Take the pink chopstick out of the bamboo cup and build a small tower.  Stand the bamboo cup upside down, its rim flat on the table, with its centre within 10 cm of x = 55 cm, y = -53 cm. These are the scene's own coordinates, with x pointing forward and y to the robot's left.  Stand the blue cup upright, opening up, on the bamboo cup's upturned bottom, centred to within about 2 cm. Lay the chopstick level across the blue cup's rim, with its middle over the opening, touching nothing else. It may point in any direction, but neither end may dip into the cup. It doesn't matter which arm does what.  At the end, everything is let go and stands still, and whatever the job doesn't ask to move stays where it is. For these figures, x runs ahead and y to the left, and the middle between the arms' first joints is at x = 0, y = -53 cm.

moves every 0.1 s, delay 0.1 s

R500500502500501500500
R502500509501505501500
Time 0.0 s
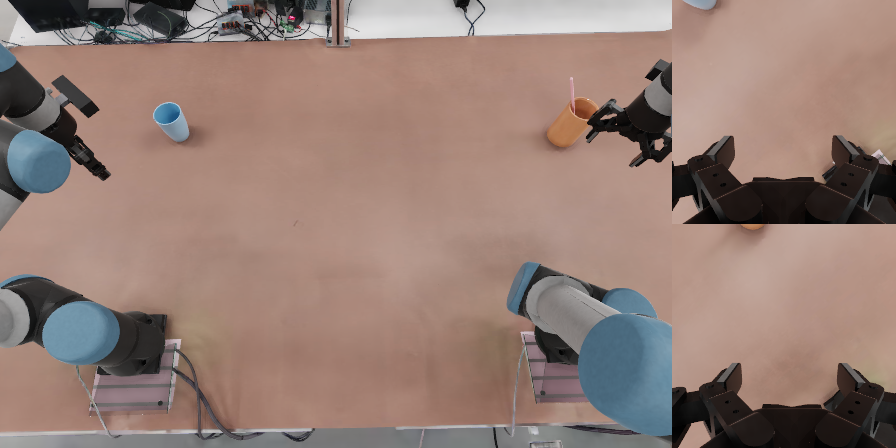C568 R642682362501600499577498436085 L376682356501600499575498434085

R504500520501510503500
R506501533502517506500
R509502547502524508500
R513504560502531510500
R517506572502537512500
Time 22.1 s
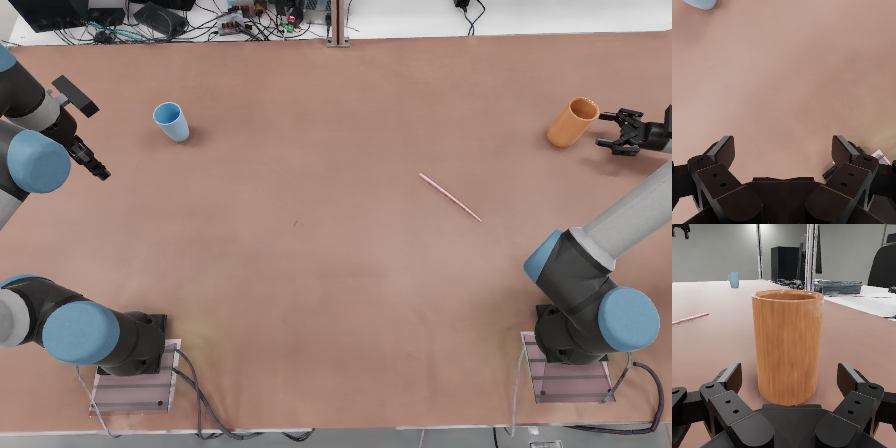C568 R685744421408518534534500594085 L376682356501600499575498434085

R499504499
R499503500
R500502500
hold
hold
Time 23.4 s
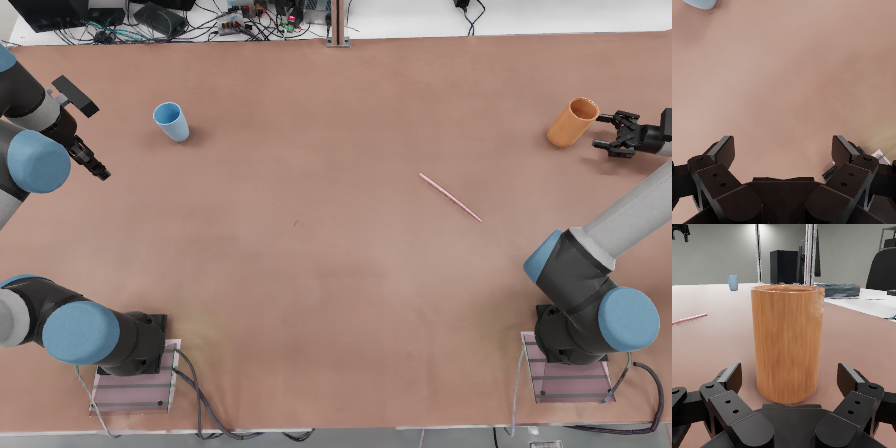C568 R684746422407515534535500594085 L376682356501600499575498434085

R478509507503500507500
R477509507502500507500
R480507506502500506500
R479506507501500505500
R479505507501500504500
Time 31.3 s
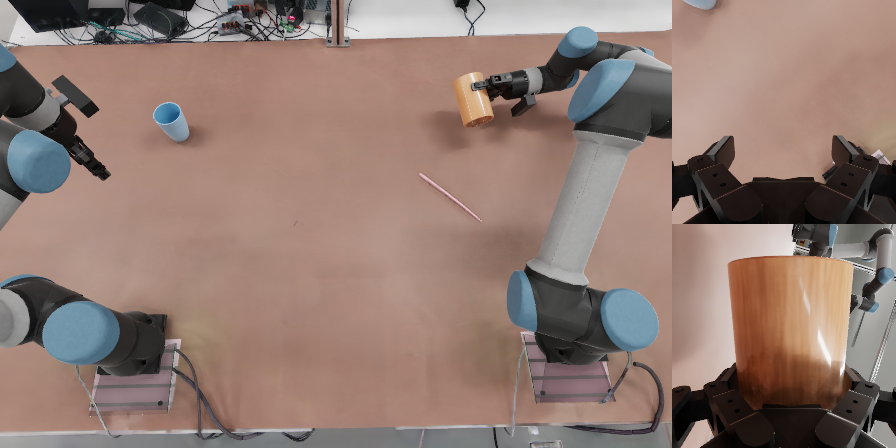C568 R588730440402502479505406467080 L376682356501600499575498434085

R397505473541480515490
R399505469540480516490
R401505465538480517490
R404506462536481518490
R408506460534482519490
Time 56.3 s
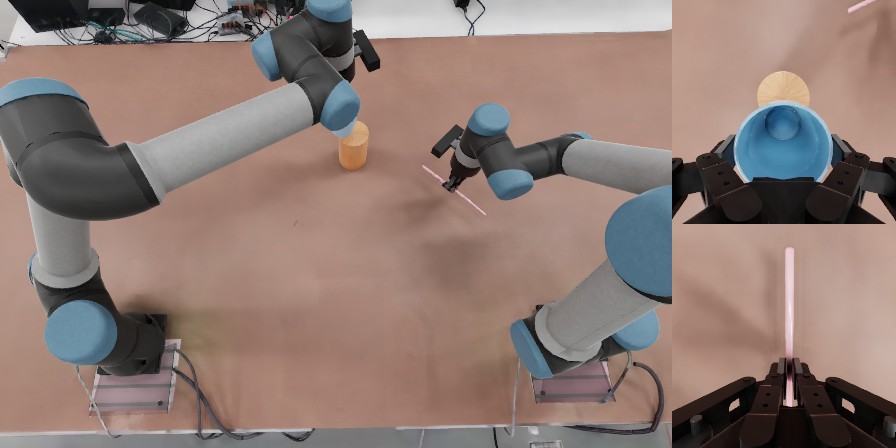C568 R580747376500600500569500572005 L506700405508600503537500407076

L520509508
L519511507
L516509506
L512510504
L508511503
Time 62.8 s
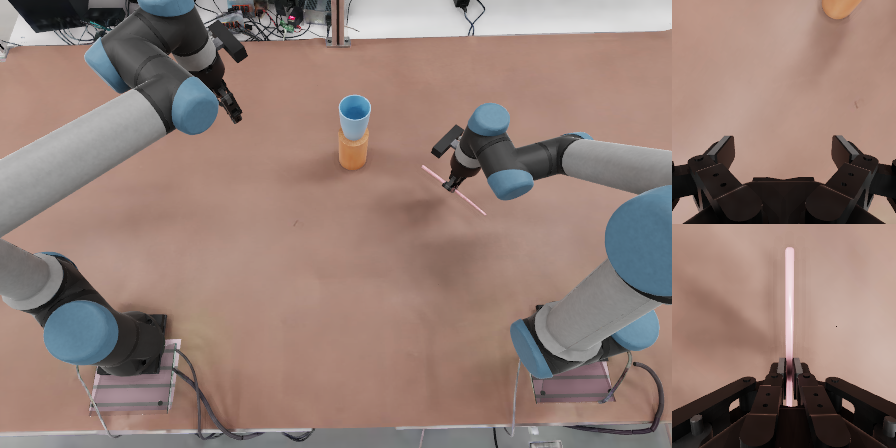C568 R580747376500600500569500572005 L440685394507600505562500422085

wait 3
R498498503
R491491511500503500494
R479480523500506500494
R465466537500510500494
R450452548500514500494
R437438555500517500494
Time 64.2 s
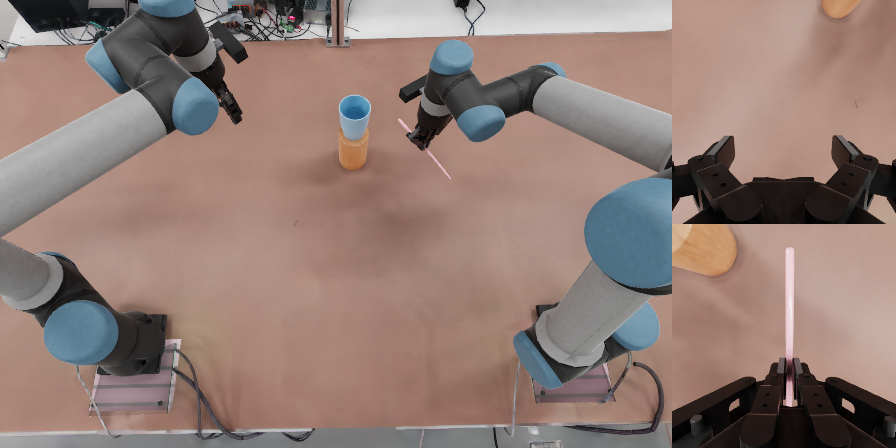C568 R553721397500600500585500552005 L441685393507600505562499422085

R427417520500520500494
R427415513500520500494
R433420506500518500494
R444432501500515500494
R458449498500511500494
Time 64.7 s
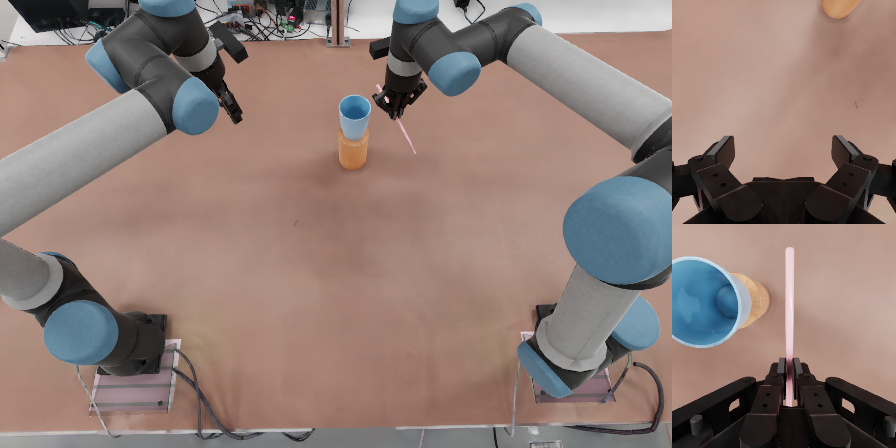C568 R533697402500600499594500534005 L441685393507600505562499422085

R472466498500508500494
R483480498500504500494
R491489499
R495495500
R497497500
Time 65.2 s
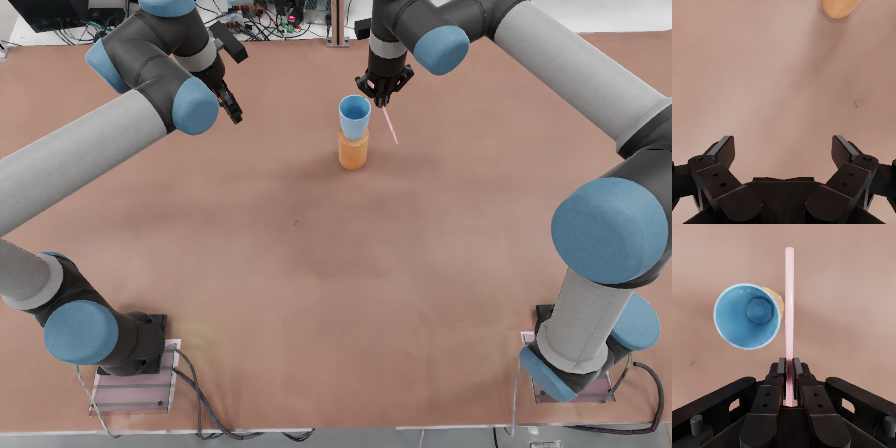C568 R527689401500600499596500528005 L441685393507600505562499422085

R497498500
R498499500
hold
hold
hold
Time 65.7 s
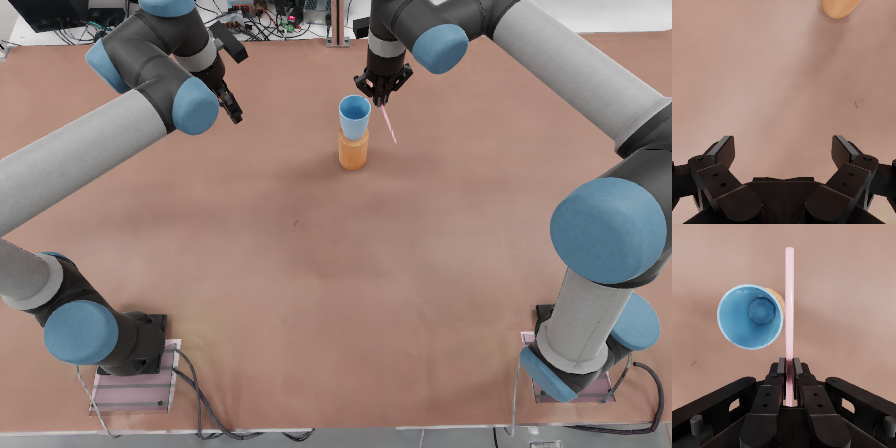C568 R526689401500600499596500529005 L441685393507600505562499422085

hold
R496502502
R491504504
R486506507
R483508508
R482508509
R481508509
R481508509
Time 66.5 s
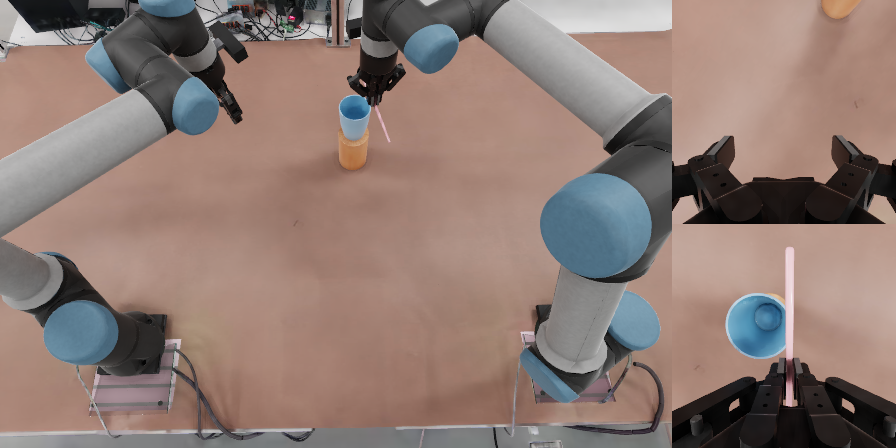C568 R522691403500600499596500529005 L441685393507600505562499422085

R482508509
R481509509
R481509509
R482509508
R484511507
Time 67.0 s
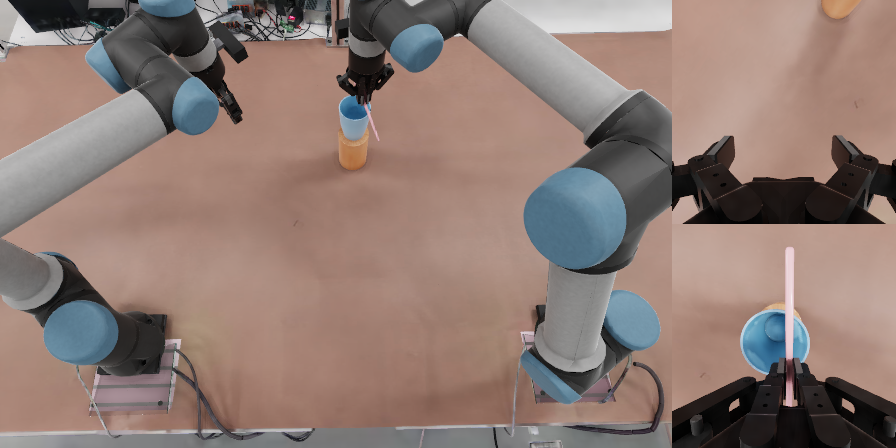C568 R516693406500600499596500529005 L441685393507600505562499422085

R486513506
R490514505
R493514503
R496513502
R498511501
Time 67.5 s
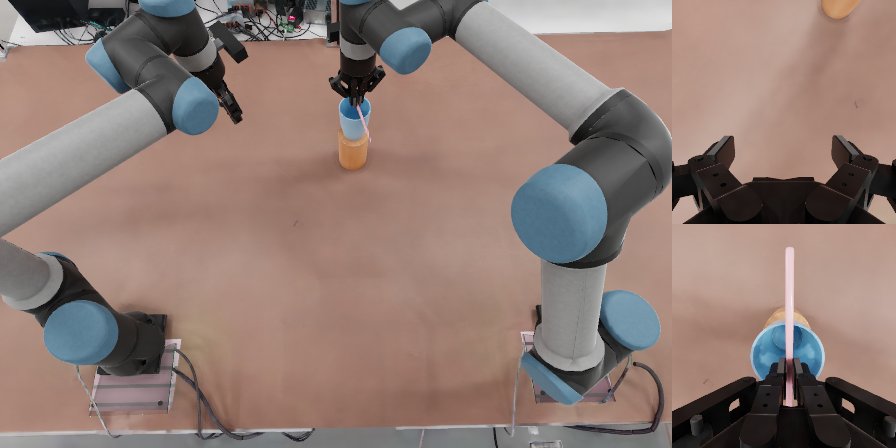C568 R512697408500600499596500529005 L441685393507600505562499422085

R499509501
R500507500
R500506500
R500504499
R500504499500501500518
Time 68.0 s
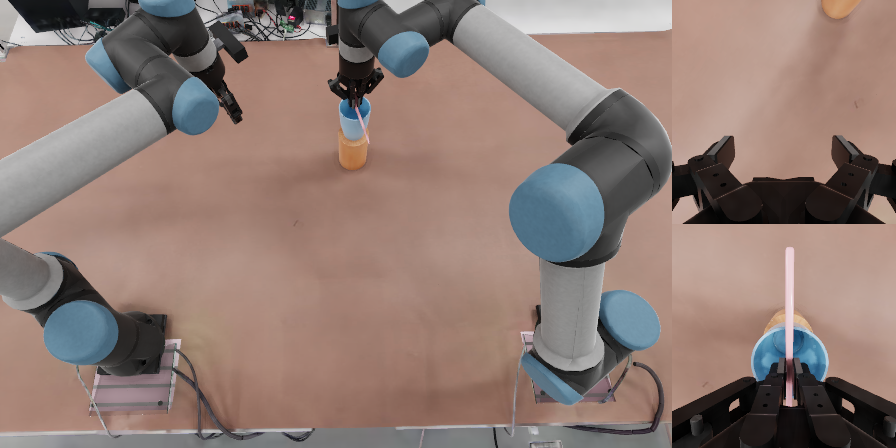C568 R512699408500600500596500529005 L441685393507600505562499422085

R500503499500501500518
R501503499500500500518
R501502499500500500518
R501501500500500500513
hold
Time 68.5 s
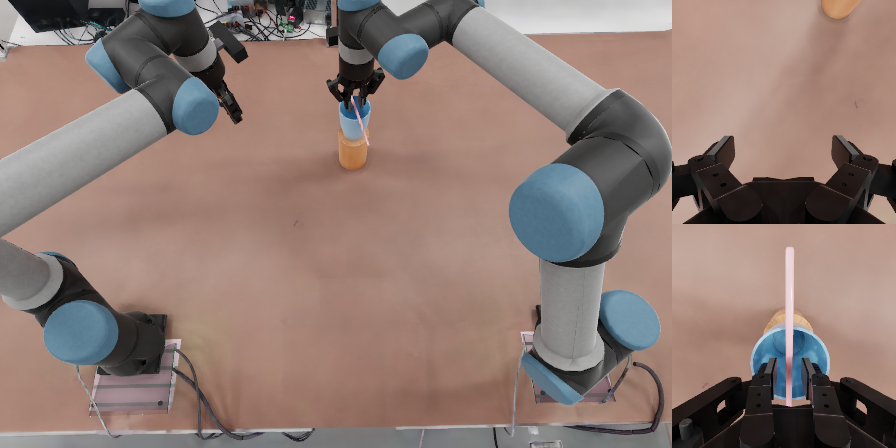C568 R512700408500600499596500528023 L441685393507600505562499422085

hold
hold
R500498500
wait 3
R500494500500500500506
R500490500500500500506
R500484500500500500517
R500480501500500500517
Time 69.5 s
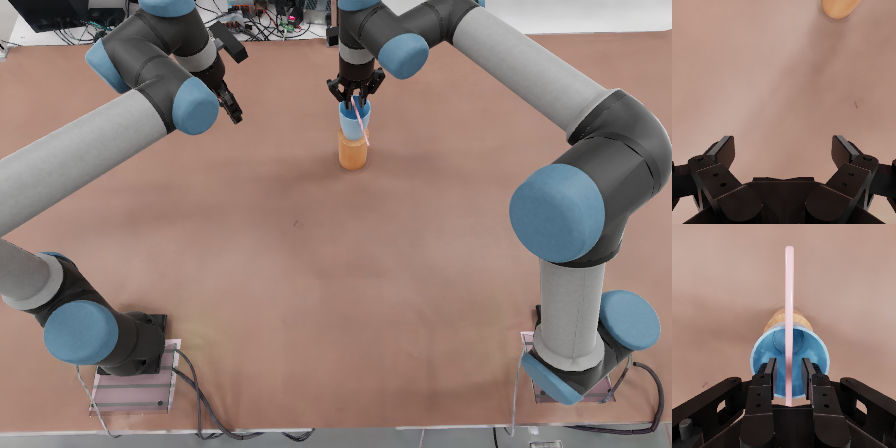C568 R512699408500600499596500528027 L441685393507600505562499422085

R500480501500500500514
R500478501500500500525
R500477501500500500519
R500479500500500500514
R500478500500500500530
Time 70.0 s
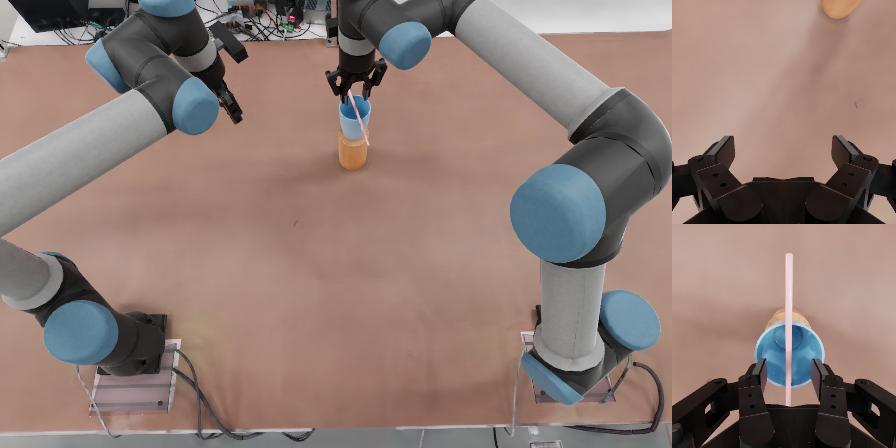C568 R512692408500600499596500528048 L441685393507600505562499422085

R500477500500500500522
R500479501501500500516
R500478501501500500531
R500478501501500500523
R500480500500500500515
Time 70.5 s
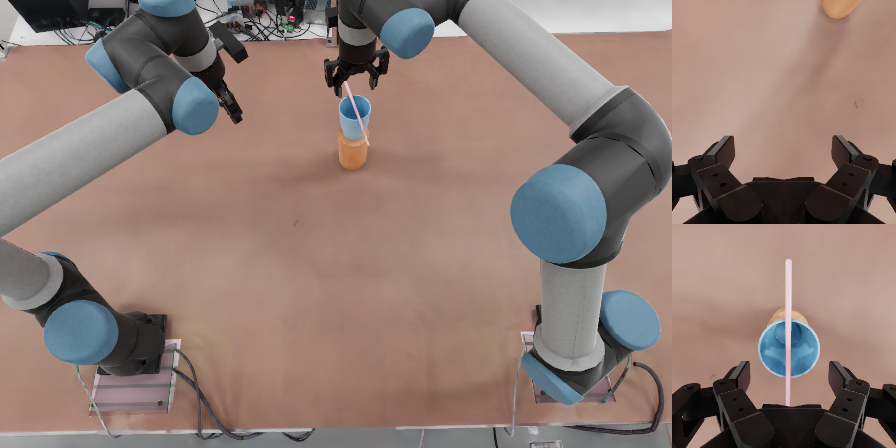C568 R512687408500600499596500528070 L441685393507600505562499422085

R500484500500500500515
R500489500500500500507
R500494500
R500497500
hold
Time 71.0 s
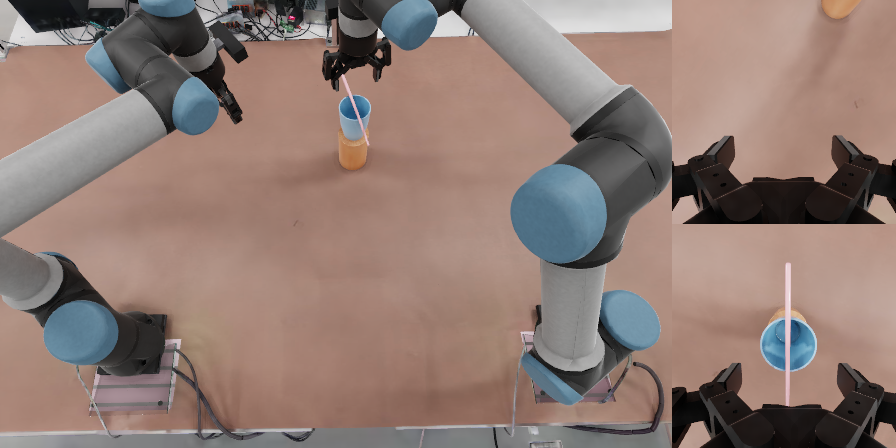C568 R512683408500600500596500528085 L441685393507600505562499422085

hold
hold
hold
hold
hold
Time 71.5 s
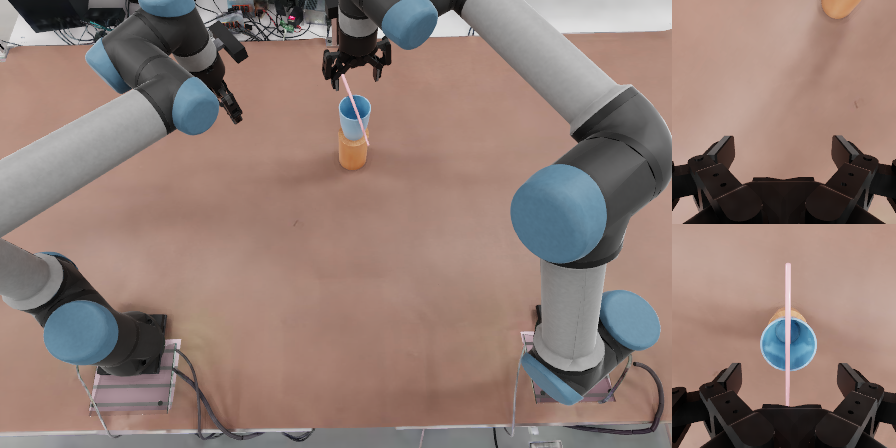C568 R512682408500600500596500528085 L441685393507600505562499422085

hold
hold
hold
hold
hold
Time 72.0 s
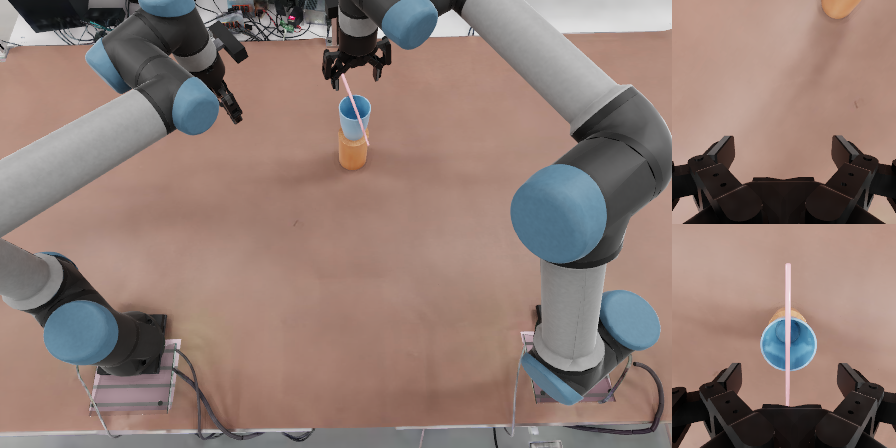C568 R512682408500600500596500528085 L441685393507600505562499422085

hold
hold
hold
hold
hold
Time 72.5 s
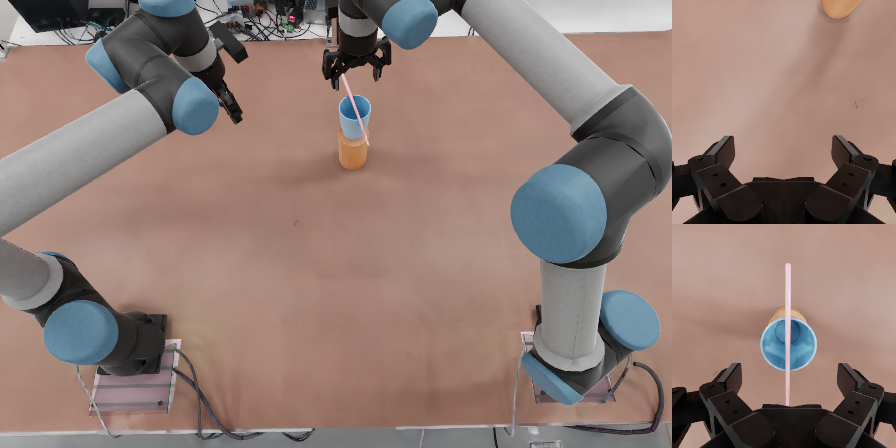C568 R512682408500600500596500528085 L441685393507600505562499422085

done
